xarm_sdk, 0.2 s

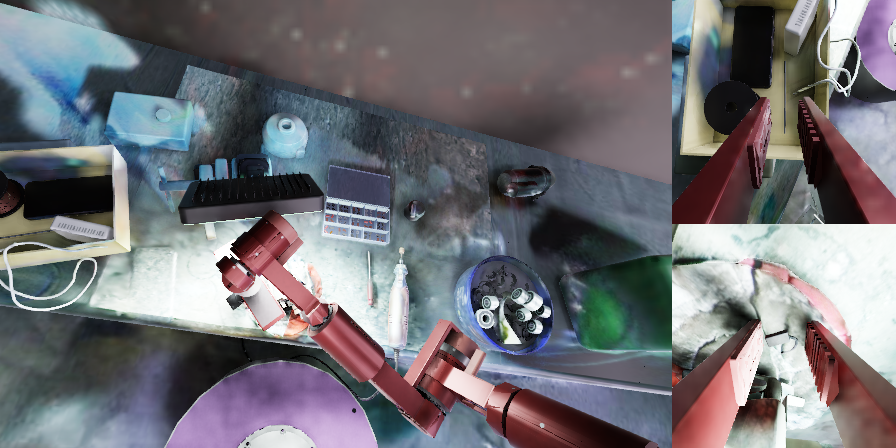R 435 -44 20, 5 -12 -99, 93 36 0, 28. L 616 390 246, 0 -47 -88, -100 -1 0, 17. Base. Head -20 72. Camera 327 -21 744, 28 -30 -91, -26 -94 23
right.set_servo_cartesian([434.6, -44.2, 20.4, 179.8, 7.2, 111.2])
right.set_gripper_position(255)
left.set_servo_cartesian([616.2, 389.9, 246.1, -179.9, -27.8, -89.7])
left.set_gripper_position(155)
base.move(0.0, 0.0, 0.0)
head.move(-20.1, 71.6)

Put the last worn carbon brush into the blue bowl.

right.set_servo_cartesian([434.5, -44.5, 18.5, 179.8, 7.3, 111.2])
right.set_gripper_position(260)
left.set_servo_cartesian([616.3, 390.1, 246.2, -180.0, -27.7, -89.7])
left.set_gripper_position(152)
head.move(-19.9, 71.5)
